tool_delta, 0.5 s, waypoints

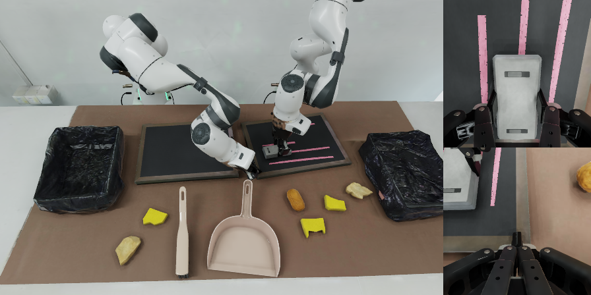R 144 857 527, 61 79 11, 17 0 -99, 0. L 234 850 627, 5 100 -1, 19 -2 -98, 48. Camera 889, 0 80 60, 100 0 0

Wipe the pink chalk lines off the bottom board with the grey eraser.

R495500504500499500499 L573508512502499502460
